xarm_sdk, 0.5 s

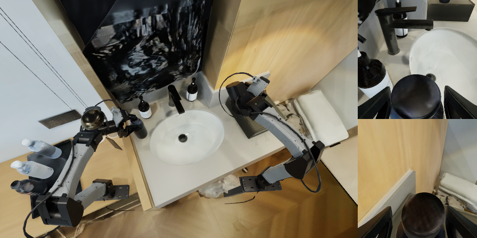R 377 -350 240, 68 -70 -23, -72 -70 0, 60. L 283 230 154, 40 -84 -38, -90 -43 1, 59. Camera -102 46 889, 46 -3 -89, -6 -100 0
right.set_servo_cartesian([377.3, -349.9, 240.2, 178.8, -76.8, -44.8])
right.set_gripper_position(522)
left.set_servo_cartesian([283.2, 230.4, 153.8, 179.1, -67.9, -63.7])
left.set_gripper_position(512)

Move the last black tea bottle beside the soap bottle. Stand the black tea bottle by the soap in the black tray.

right.set_servo_cartesian([373.3, -351.6, 239.1, 176.8, -76.5, -42.4])
right.set_gripper_position(518)
left.set_servo_cartesian([284.4, 231.7, 152.6, 179.9, -67.3, -63.9])
left.set_gripper_position(522)
